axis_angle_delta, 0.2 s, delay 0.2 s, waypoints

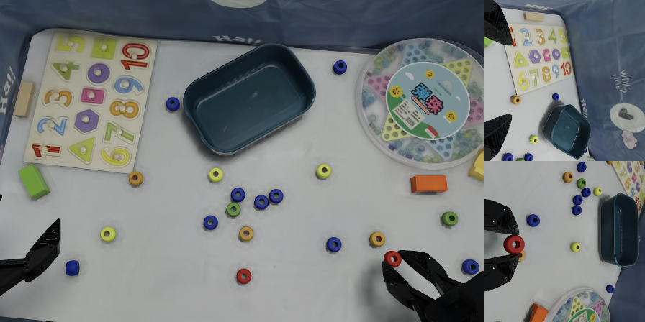R 244 -240 101, 55 42 -72, 60 -80 0, 27. L 267 333 222, 78 -22 -59, -28 -96 -2, 92. Camera 193 16 878, 25 2 -97, 10 -100 0

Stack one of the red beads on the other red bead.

right position: 0.7 13.1 -1.0; rotation: 0.19 -0.08 0.98 27.8; gripper: 1.8
